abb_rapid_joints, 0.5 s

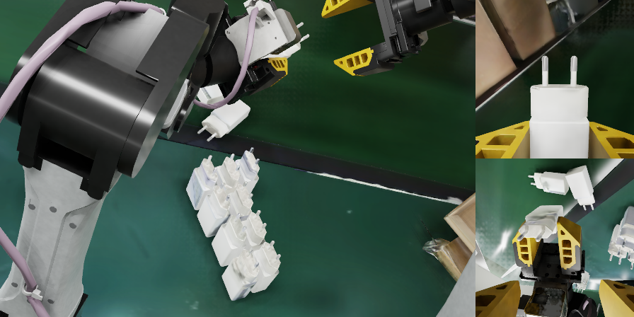R joints 5 114 114 -80 -39 64, 401 -69 220, 8 64 -76, -80 -42 -44, 55. L joints -15 105 45 48 34 24, 428 -6 146, 63 -76 -18, -77 -57 -29, 34. Camera -173 159 704, 58 -18 -79, 6 -96 27
T_ROB_R: MoveAbsJ [5.3,114.4,114.4,-79.7,-38.6,63.7], vmax, fine, tool0;
T_ROB_R: g_MoveTo 55.2;
T_ROB_L: MoveAbsJ [-15.4,105.3,44.9,48.1,34.2,23.6], vmax, fine, tool0;
T_ROB_L: g_MoveTo 33.9;

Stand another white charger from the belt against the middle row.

T_ROB_R: MoveAbsJ [5.2,114.0,114.4,-79.7,-38.5,63.6], vmax, fine, tool0;
T_ROB_R: g_MoveTo 56.3;
T_ROB_L: MoveAbsJ [-13.1,110.2,42.2,64.3,45.8,26.8], vmax, fine, tool0;
T_ROB_L: g_MoveTo 0.0;
